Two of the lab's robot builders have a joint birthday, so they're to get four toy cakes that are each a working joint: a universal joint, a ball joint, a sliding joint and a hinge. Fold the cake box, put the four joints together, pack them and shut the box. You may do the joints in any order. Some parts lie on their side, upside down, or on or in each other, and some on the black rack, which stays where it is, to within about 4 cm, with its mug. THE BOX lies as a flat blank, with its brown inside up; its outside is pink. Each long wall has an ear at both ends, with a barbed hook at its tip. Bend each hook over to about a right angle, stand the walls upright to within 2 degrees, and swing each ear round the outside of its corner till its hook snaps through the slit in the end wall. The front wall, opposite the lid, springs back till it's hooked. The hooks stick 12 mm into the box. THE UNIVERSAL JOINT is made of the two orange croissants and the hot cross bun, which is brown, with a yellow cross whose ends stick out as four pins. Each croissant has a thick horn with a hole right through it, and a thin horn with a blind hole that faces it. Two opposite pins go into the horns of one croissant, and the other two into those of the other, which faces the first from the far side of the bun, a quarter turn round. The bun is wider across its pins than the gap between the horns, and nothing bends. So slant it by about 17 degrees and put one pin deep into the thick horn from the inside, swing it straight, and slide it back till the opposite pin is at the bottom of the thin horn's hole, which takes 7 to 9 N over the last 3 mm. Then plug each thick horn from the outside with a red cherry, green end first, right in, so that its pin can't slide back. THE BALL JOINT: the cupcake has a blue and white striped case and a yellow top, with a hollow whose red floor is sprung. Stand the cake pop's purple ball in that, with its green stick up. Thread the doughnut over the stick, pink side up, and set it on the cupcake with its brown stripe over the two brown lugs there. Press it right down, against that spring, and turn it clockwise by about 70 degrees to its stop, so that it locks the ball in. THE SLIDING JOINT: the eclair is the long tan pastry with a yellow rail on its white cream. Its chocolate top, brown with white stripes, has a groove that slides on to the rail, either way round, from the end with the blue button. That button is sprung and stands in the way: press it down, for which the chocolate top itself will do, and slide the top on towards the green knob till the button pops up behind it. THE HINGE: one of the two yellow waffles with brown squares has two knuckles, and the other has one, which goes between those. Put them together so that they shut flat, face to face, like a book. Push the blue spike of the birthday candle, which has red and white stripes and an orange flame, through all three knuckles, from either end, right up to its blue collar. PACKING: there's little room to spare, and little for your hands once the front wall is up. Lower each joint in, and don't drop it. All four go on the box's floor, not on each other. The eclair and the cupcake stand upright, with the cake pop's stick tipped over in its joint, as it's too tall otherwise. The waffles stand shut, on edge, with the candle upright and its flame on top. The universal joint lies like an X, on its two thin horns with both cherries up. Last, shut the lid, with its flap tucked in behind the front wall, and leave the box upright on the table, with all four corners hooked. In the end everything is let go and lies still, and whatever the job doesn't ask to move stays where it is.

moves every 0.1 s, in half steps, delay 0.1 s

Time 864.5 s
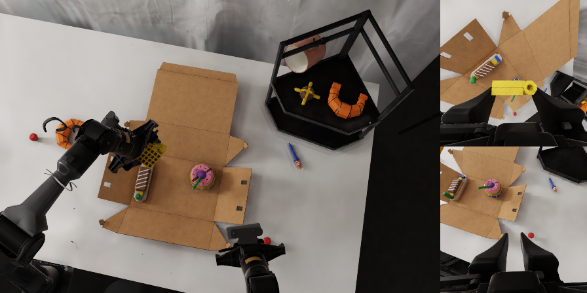C574 R517778272492586550599500516025 L450774329534593512565467568073

L448492517495494487490
L449496511493492487490
L441502508491490485490
L429504511490488483490
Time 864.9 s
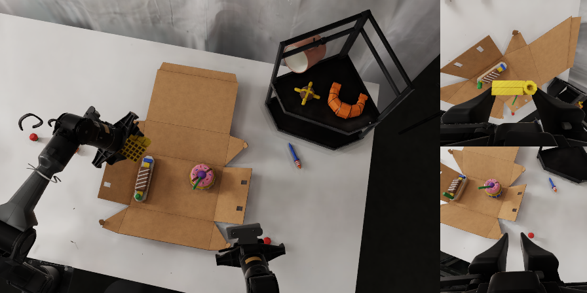C574 R517778272492586550599500516025 L440775333538592510559467574073

L447500509493492487490
L449504503491490485490
L444510499490486483490
L432518497486484479490
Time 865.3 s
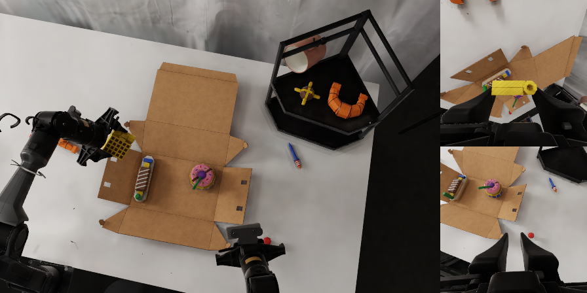C574 R517778272492586550599500516025 L429777334543590509551468580073

L428524495484480476490
L431528489484478476490
L447524485486482479490
L452528479484480476490
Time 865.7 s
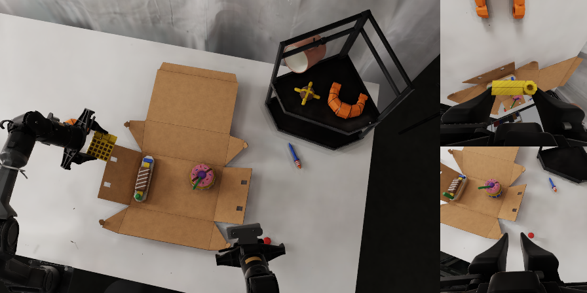C574 R517778272492586550599500516025 L416783334550586507536472589073

L450532475482478474490
L464524480486482479490
L468528475482480476490
L469536469479478472490
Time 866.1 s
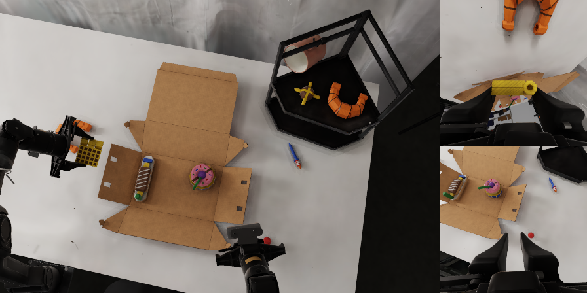C574 R517778272492586550599500516025 L408788330557582507523476594073

L470544459475474467490
L472546457473472467490
L487526471482480476490
L495520473484482478490
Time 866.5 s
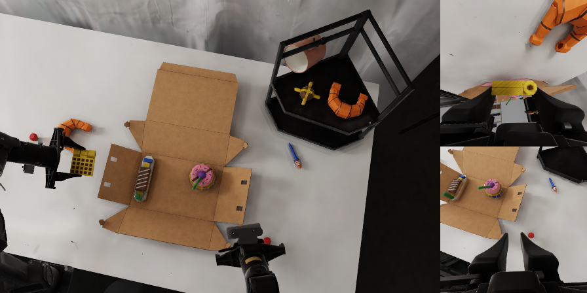C574 R517778272492586550599500516025 L402796324567574505506488599073

L497518474484482478490
L497518472484482476490
L502520480488488481490
L505520490493494485490
